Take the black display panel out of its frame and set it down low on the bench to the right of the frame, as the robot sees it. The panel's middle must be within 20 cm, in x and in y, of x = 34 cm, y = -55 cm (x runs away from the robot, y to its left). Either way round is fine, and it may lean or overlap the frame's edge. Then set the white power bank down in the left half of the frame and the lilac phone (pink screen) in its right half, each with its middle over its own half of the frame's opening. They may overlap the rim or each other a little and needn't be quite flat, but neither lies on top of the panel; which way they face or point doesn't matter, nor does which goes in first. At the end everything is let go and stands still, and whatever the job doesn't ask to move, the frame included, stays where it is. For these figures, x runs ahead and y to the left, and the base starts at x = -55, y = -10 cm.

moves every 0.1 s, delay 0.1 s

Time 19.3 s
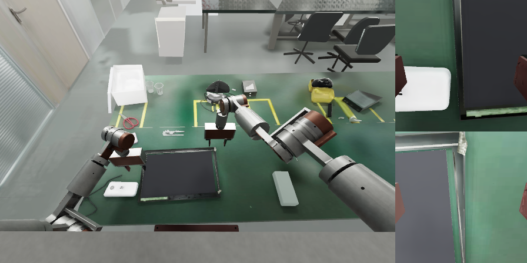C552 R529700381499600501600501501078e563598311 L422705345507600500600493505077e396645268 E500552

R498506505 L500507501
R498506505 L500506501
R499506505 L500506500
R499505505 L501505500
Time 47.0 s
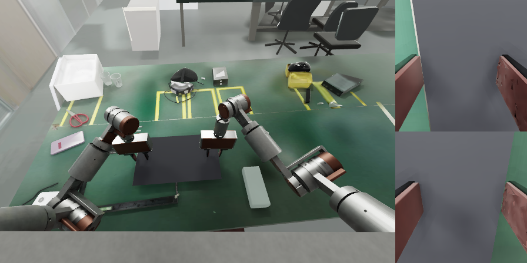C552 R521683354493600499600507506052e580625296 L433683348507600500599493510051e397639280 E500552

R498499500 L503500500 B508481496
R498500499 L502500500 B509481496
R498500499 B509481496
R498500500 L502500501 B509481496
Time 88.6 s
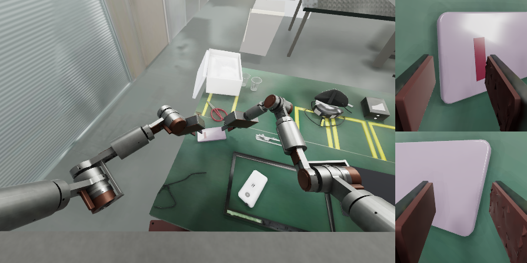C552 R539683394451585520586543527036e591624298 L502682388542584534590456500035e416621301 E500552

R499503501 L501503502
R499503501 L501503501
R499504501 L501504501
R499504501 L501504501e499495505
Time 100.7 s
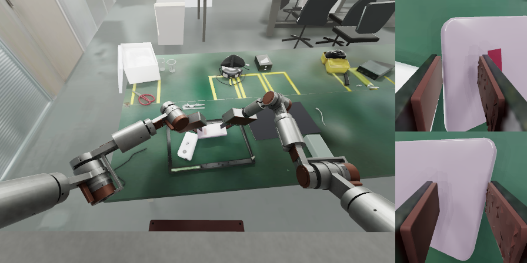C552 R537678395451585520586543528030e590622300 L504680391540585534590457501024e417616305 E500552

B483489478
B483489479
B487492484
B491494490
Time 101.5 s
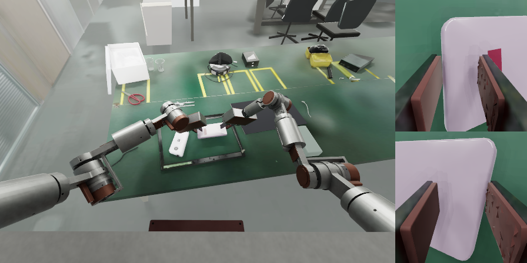C552 R537678395451585520586543528030e590622300 L504680391540585534590457501024e417616305 E500552

hold
R500503500 L501503500
R500507500 L501506500
R499507500 L502507500
R499505500 L502506500
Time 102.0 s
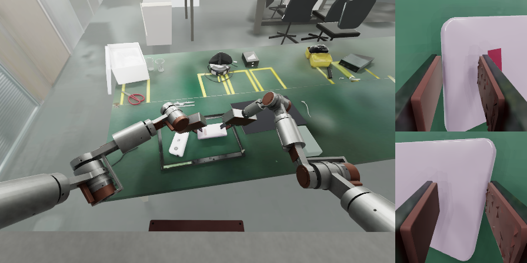C552 R537680396451585520586543528030e590622300 L504681391540585534590457501024e417617305 E500552

R499505499 L501505500
R499504499 L501504500
R499503500 L501503500
R500504500 L501504500
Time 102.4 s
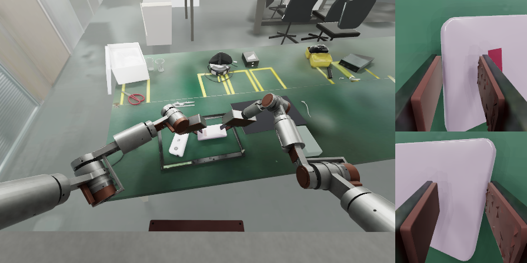C552 R537682396451585520586543528030e589622300 L504684391540585534590457501024e418617304 E500552

R499504500 L501504500
R499503500 L501503500
R500502500 L502502500
R499502500 L502502500
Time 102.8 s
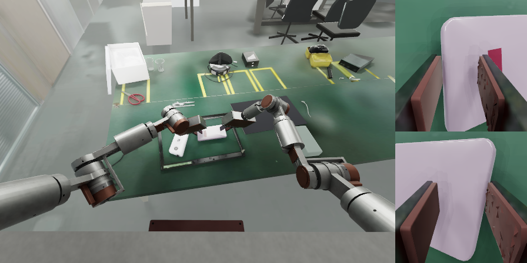C552 R537684396451585520586543528030e589622300 L504685391540585534590457501024e418617304 E500552

R499502500 L501502500
R500502500 L501502500
R499502499 L501502500
R499502499 L501502500
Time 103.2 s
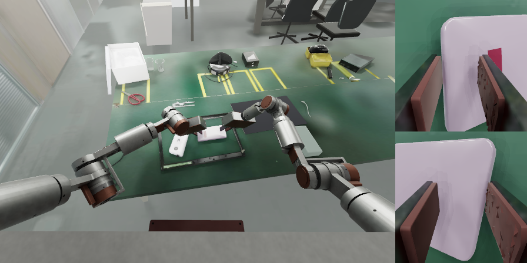C552 R537685396451585520586543528030e589622300 L504686390540585534590457501024e418617304 E500552

R499502500 L501502500
R499502500 L501502500
L501502500
R499501500 L501501500
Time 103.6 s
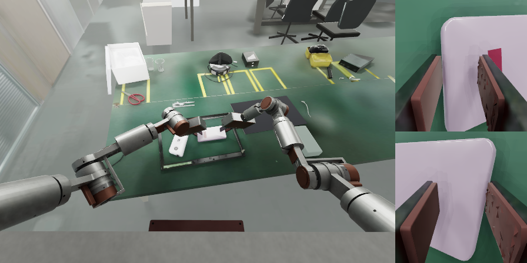C552 R537686396451585520586543528030e589622300 L504687390540585534590457501024e418618304 E500552

R499502500 L501501500
hold
R500501500 L502501500
R500501500 L502502500
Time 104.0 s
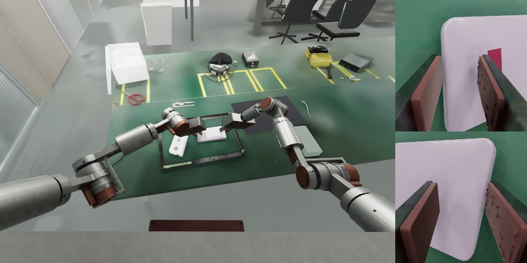C552 R537687396451585520586543528030e589622300 L504688390540585534590457501024e419618304 E500552

hold
hold
hold
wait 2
R501499500500500501490 L499499500500500499490
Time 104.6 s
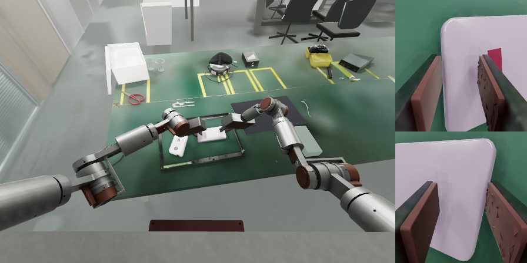C552 R537687396451585520586543528030e589622300 L504688390540585534590457501024e419618304 E500552

R504499500 L496499500
R505499500500500500487 L495500499500500500492
R505500500500500500489 L495499499500500500495
R507487501500500500495 L493487499
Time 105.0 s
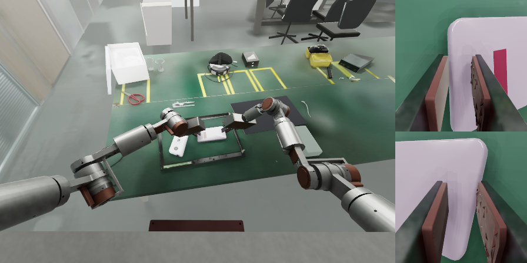C552 R538687395451585520586543528016e590622300 L502688390541585534590457500014e417618303 E500552

R509475501 L491475499
R513467502500500500520 L489467499500500500520
R517461503500500500520 L489461500500500500521
R519459503500500500506 L488460500500499500506
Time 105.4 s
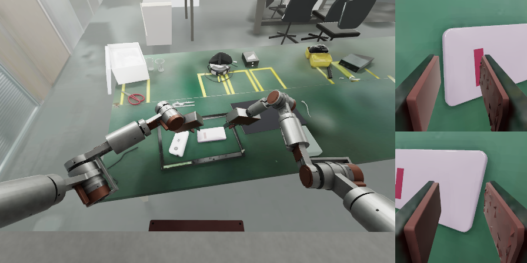C552 R542676395450585519585544529031e593622301 L499676389541585534590456500030e412618305 E500552

R519459502 L488460499
R511476502 L493478499
R503494501 L498495501
hold
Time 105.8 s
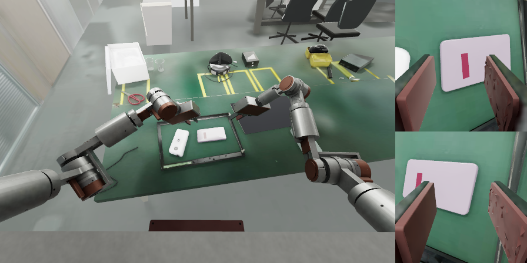C552 R548662397450584520585544529034e596619304 L496662390541584535590456501034e407615307 E500552

hold
hold
hold
hold
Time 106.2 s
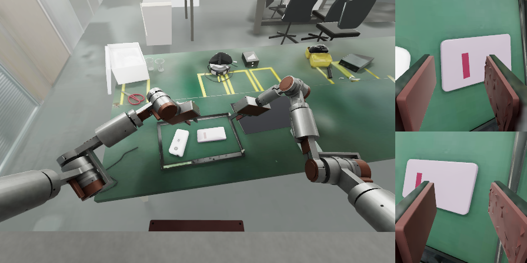C552 R548662397450584520585544529034e596619303 L496662390541584535590456501034e407615307 E500552

hold
hold
hold
hold
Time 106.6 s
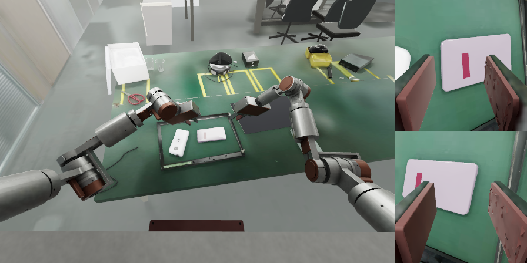C552 R548662397450584520585544529034e596619303 L496662390541584535590456501034e407615307 E500552

hold
hold
hold
hold
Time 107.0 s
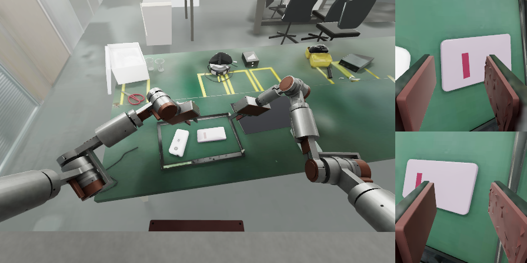C552 R548662397450584520585544529034e596619303 L496662390541584535590456501034e407615307 E500552

done
